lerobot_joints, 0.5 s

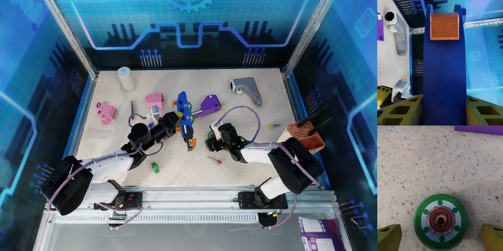R joints 34 85 25 15 3 3, 290 -120 30, 61 35 -71, 50 -86 1, 69. L joints -39 73 24 51 12 -86, 280 35 237, 64 -77 2, -8 -4 100, 33. Camera -164 -8 951, 49 1 -87, 0 -100 -2
{"right_j1.pos": 34.0, "right_j2.pos": 85.4, "right_j3.pos": 25.2, "right_j4.pos": 15.2, "right_j5.pos": 3.4, "right_j6.pos": 2.8, "right_grip.pos": 74, "left_j1.pos": -38.6, "left_j2.pos": 72.9, "left_j3.pos": 24.1, "left_j4.pos": 50.5, "left_j5.pos": 11.9, "left_j6.pos": -85.7, "left_grip.pos": 35}

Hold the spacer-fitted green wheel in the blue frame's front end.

{"right_j1.pos": 33.7, "right_j2.pos": 91.8, "right_j3.pos": 27.0, "right_j4.pos": 19.9, "right_j5.pos": 3.1, "right_j6.pos": 2.6, "right_grip.pos": 76, "left_j1.pos": -38.6, "left_j2.pos": 72.9, "left_j3.pos": 24.1, "left_j4.pos": 50.5, "left_j5.pos": 11.9, "left_j6.pos": -85.7, "left_grip.pos": 20}
